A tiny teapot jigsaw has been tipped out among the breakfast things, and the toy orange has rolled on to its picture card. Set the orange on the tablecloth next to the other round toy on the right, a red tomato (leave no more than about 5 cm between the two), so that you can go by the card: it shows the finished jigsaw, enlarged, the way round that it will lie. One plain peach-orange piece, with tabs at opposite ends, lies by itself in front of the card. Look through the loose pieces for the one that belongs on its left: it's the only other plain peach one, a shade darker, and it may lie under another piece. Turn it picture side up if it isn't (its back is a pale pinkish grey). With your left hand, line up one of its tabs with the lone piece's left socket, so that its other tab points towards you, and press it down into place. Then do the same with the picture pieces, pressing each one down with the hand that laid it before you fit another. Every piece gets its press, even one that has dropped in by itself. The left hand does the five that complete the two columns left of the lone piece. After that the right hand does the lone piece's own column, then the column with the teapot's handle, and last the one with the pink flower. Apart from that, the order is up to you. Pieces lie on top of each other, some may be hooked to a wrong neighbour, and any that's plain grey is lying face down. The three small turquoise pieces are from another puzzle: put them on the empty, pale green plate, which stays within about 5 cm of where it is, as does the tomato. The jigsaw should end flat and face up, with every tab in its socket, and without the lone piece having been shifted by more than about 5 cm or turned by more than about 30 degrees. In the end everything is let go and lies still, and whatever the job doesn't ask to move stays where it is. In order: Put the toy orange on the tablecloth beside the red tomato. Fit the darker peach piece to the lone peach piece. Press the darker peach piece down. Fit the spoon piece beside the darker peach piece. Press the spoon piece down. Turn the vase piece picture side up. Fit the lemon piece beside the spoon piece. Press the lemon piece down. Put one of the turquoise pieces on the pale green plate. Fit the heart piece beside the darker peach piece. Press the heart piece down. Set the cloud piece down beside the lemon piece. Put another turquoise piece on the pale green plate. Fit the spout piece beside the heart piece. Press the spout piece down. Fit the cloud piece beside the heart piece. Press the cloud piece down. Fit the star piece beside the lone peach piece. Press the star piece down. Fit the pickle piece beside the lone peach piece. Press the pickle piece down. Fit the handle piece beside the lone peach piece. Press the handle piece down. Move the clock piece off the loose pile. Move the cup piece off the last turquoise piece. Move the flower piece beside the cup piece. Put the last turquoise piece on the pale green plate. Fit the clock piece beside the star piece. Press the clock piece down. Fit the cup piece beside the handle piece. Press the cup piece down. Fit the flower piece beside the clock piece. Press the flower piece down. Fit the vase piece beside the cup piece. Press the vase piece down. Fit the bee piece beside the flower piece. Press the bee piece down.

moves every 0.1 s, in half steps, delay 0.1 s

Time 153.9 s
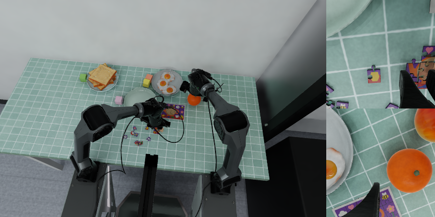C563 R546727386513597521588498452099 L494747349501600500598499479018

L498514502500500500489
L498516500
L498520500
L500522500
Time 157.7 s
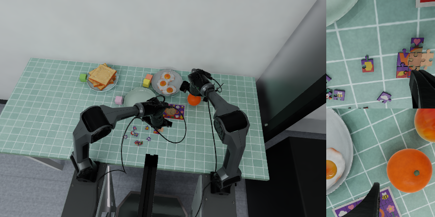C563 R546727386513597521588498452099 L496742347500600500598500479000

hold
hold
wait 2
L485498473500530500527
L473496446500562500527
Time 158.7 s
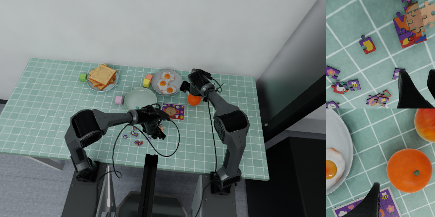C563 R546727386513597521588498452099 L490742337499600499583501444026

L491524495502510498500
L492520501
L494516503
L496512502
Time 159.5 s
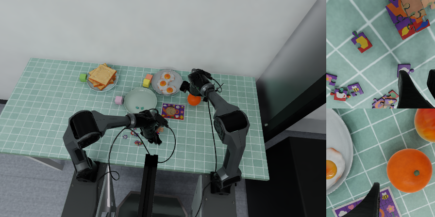C563 R546727386513597521588498452099 L488746334499600500573500432026

L498504502
hold
hold
hold
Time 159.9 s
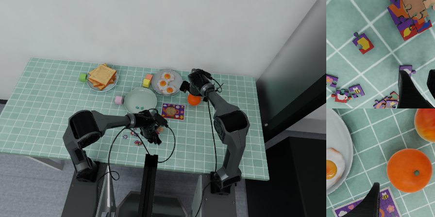C563 R546727386513597521588498452099 L487746334500600500573500431026

hold
L496508500
L494512501
L494512501
L494514499
L492514499
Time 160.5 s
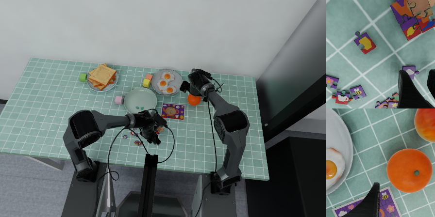C563 R546727386513597521588498452099 L487747334500600500573500431026

L492516501
L492516501
L496512500
L498508498
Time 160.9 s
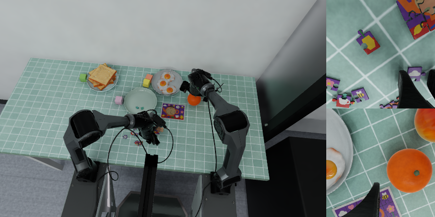C563 R546727386513597521588498452099 L485749334500600500573500431026

L500504498
hold
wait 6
L500502500500500500492
L500502500500500500492
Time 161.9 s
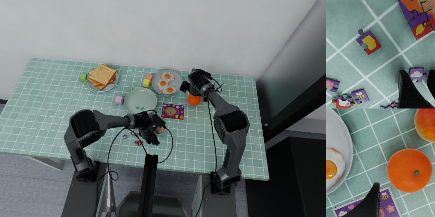C563 R546727386513597521588498452099 L485750334500600500573500431025

L500500500500500500494
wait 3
L498496500
L498492500
L500482500
L498472500
L500460500
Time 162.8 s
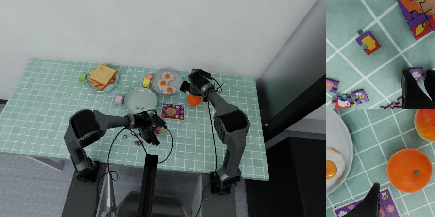C563 R546727386513597521588498452099 L485750334500600500573500431019

L502450502
L504458504
L504470504
L502480502
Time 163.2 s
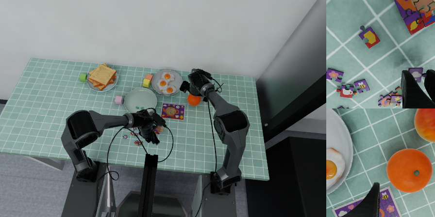C563 R546727386513597521588498452099 L485746334499600500573500431019

L502482502
L502484502
L502484502
L502486504
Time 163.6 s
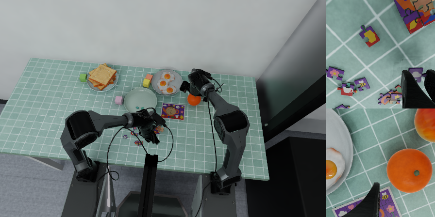C563 R546727386513597521588498452099 L485745334499600500573500431019

L502492502
L502496502
hold
hold
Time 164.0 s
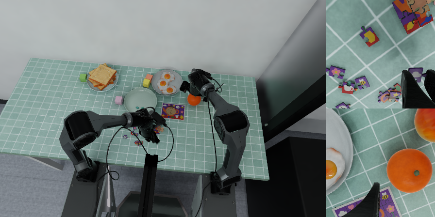C563 R546727386513597521588498452099 L485743334500600500573500431019

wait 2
L530490539500468498500
L560480578498436498500
L581492609498410498500
L582512614496402500500
L545528572494432503500
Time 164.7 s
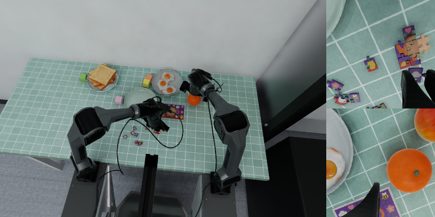C563 R546727386513597521588498452099 L494740345503600502588498452019

L509534533494464505500
L488532505496488504500
L486530499496496504500
L490524497
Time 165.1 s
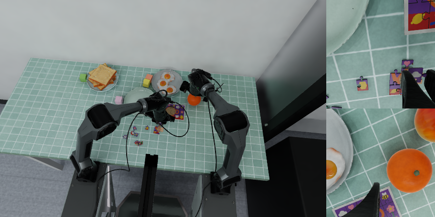C563 R546727386513597521588498452099 L499743354501600501598499479019

L492520499
L496518500
L496518500
L496516498
L496516498
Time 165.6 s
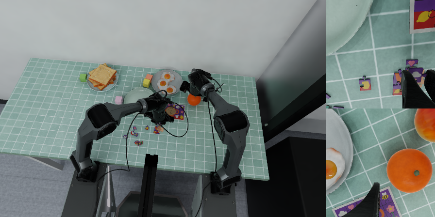C563 R546727386513597521588498452099 L499744354500600500598500479019

L498514498
L500508500
L500504500
hold
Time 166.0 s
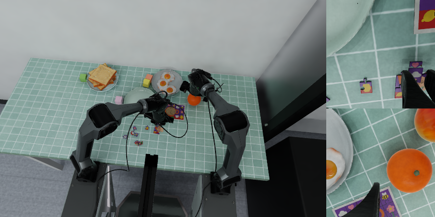C563 R546727386513597521588498452099 L498745353500600500598500479019

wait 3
L498506500
L494510501
L494510501
L492512501
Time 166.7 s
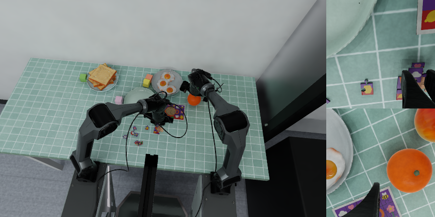C563 R546727386513597521588498452099 L498746353500600500598500479019

L494512499
L494512499
L494512499
L496508500
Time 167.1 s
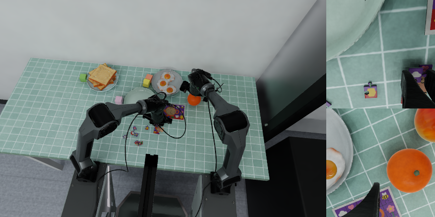C563 R546727386513597521588498452099 L496748353500600500598500480019

L498504500
hold
hold
hold
L500500500500500498506
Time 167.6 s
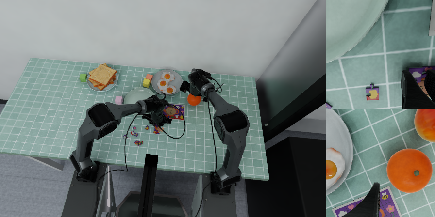C563 R546727386513597521588498452099 L496749353500600500598500480019

L500500500500500498506
hold
hold
hold
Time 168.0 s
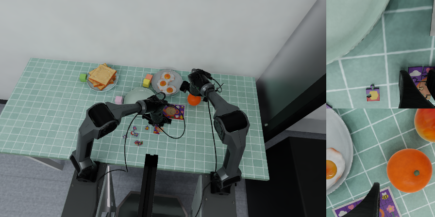C563 R546727386513597521588498452099 L496749353500600500598500480024

hold
L500494500
L500488500
L498484500
L494480503
L494480503
L496484502
L496488500
L498490498
